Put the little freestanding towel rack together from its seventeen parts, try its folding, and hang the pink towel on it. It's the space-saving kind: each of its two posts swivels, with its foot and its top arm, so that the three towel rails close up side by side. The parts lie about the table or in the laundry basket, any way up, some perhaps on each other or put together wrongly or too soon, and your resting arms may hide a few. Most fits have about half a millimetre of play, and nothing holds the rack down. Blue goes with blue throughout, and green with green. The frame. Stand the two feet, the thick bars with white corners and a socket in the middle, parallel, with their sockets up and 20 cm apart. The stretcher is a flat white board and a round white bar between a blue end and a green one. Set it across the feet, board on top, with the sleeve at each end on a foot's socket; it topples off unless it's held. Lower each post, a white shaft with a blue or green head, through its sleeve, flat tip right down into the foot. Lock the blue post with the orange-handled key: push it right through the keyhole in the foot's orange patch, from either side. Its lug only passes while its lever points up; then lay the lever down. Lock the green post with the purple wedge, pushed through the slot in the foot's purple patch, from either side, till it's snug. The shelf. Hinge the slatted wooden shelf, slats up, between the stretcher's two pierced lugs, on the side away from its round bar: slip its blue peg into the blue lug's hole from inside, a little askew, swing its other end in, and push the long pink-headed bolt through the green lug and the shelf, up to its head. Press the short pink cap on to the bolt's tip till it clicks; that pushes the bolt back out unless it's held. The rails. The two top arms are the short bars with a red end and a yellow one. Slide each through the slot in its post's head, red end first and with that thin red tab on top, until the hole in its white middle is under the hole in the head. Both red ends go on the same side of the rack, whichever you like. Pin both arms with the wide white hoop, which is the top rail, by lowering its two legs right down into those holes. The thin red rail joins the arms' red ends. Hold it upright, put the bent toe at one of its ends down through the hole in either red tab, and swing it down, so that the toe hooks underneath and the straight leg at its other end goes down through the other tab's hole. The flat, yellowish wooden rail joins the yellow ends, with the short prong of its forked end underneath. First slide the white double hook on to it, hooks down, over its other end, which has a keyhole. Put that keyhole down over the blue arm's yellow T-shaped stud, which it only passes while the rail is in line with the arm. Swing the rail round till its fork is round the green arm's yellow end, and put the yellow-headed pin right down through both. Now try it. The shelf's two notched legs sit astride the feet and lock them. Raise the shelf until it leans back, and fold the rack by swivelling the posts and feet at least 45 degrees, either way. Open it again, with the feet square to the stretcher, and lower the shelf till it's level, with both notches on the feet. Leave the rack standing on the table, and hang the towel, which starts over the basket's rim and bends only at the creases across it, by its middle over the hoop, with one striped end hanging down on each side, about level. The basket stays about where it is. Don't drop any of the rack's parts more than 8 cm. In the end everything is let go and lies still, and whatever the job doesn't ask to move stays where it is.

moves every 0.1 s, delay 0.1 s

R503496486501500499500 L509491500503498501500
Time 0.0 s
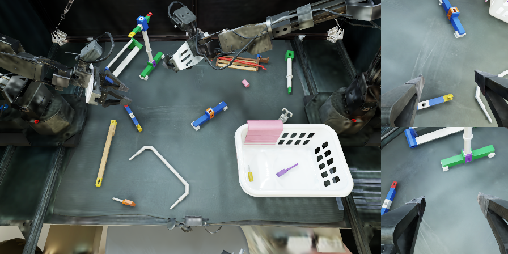C560 R481631384433561542562514577060 L453634352583555511531471409060

R507494472503499498500 L518482500506495502500
R508489460504498498500 L526475497508495502500
R510481459504499499500 L528470493509495501500
R512479461504500500500 L527469491509494500500
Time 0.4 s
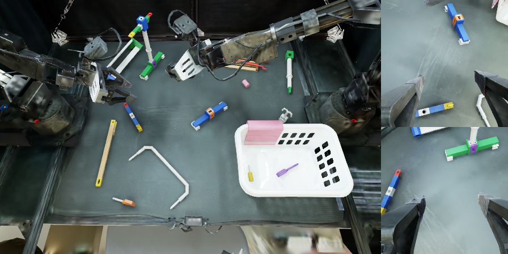C560 R484631374435562544561509579060 L458630353580557520538478410060

R514479464504500500500 L526469488508494500500
R516479464505500501500 L524468486508494499500
R517478466505500501500 L523467483508493498500
R518479466505500501500 L522467480508493497500
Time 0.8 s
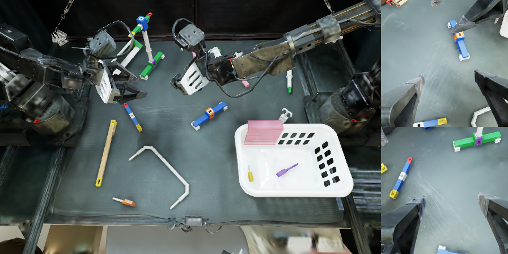C560 R489626361436561547561503580060 L466621350577556532546488412060

R520478467505500502500 L518466477507493496500
R522478469505500503500 L516465475507493495500
R522477470505500503500 L513465473507493495500
R523477472505500503500 L509466471506493494500
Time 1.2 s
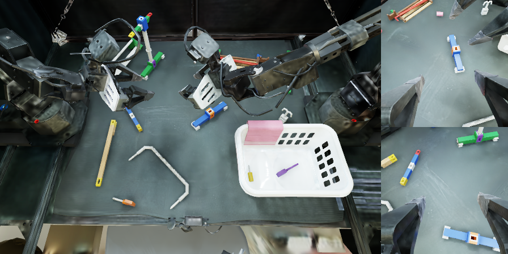C560 R496620349435557550560498580060 L471612342574551544554495416060

R525476473505500504500 L506467470505493494500
R525477474505500504500 L504468469505493494500
R527476475505501505500 L499469468505493493500
R528476477505501506500 L496471467504493493500
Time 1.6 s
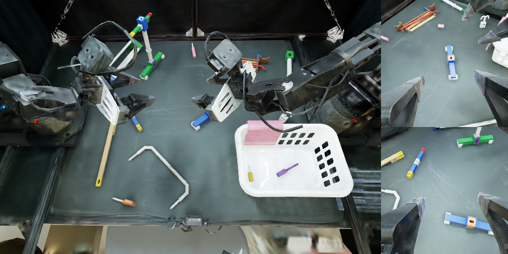C560 R505613339433552553559495580060 L473603332572544554561499421060

R529476478505501506500 L493471467504494493500
R529476481505500506500 L495479479502496494500
R530475482504501507500 L498485489500498496500
R528476484503501507500 L501490497499499497500
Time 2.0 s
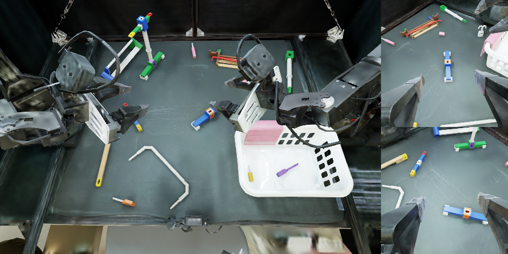C560 R515606331430546555560494580060 L471597323570538561566499424060

R520483490502501506500 L501491499
R517486494502500505500 L501492499
R515487496502501505500 L501492499
R515487495502501505500 L500493500
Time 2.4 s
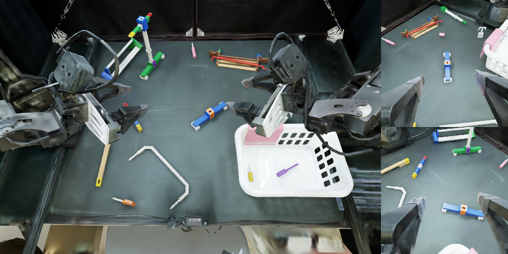C560 R523600327428540557560495580060 L471597322570537561566499425060

R513489495502500505500 L500495500
R510491497501500504500 L500496500
R508492498501501503500 L500497500
R506493498501501503500
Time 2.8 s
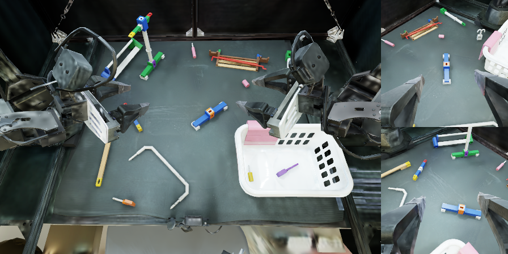C560 R527597325427537557560496580060 L471596322570537561566498425060

R506493498501501503500
R506492498501500503500
R506493498500500504500
R504495498500500503500
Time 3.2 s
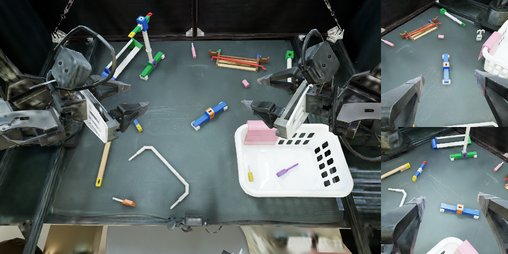C560 R529596324426535558561497580060 L471595322570536561566497425060

R502497500
R500498501
R499498501
R499498500
R500497500
R499498501
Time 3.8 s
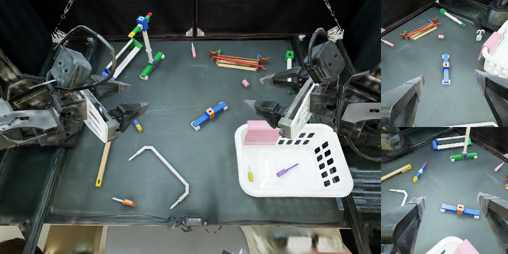C560 R530595324426534557560497580060 L471595322571536561566497425060

hold
hold
hold
hold
R497514506499502493488
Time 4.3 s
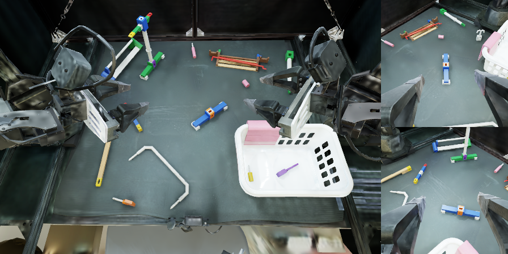C560 R530594324426534558561498579060 L471595322571536561566497425060

R493527513498504486488
R493524514499505487493
R492526515497506487500
R492529514495506485500
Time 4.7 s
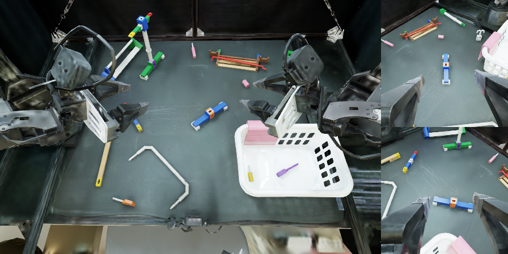C560 R529602328433543560563491577049 L471595322571536561566497425060

R493523511495504488500
R493524514493505487500
R492528514492505485500
R493523512493505489500
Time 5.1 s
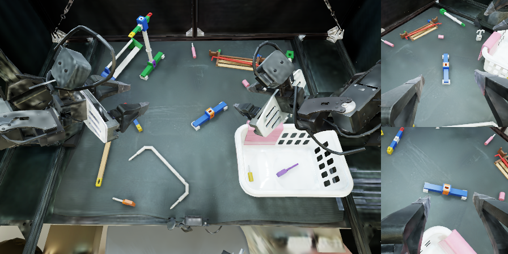C560 R527612332445557561565483575049 L471595322571536561566497425060

R493524513491506489500
R493528513489505487500
R493520511491504491500
R492522512490506491500
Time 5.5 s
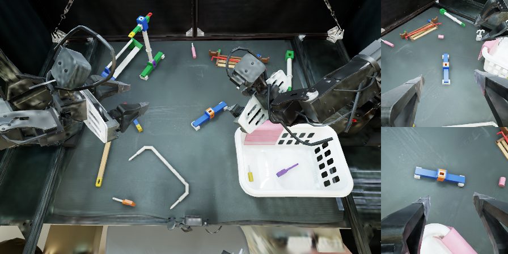C560 R526622337459570558566480572049 L471595322571536561566497425060

R491527511487505489500
R488532516483507489500
R486531519480509491500
R485527517481508493500
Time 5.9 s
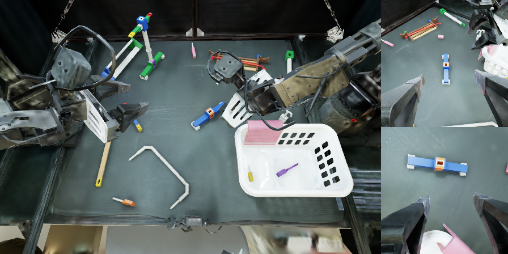C560 R524632342473583548568481571049 L471595322571536561566497425060

R485521514483507496500
R486516511485506498500
R489508505490504500500
R490504505492503501500
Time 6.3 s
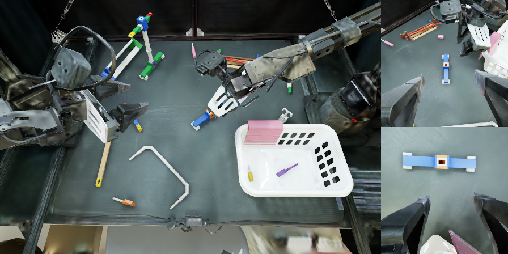C560 R521641347483592534573488567049 L471595322571536561566497425060

R490503505493503502500
R489503506493503502500
R489502508493503502500
R490501506494502502500
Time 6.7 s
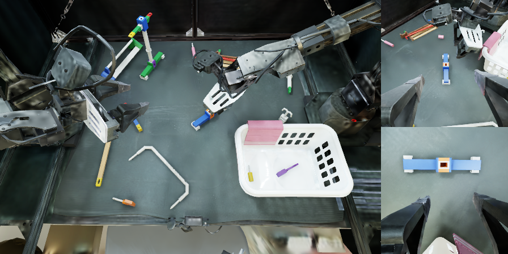C560 R519644349485595528575493566049 L471595322571536561566497425060

R490501506494503502500
R490501505494503502500
R490501506495502502500
R491498504497501502500
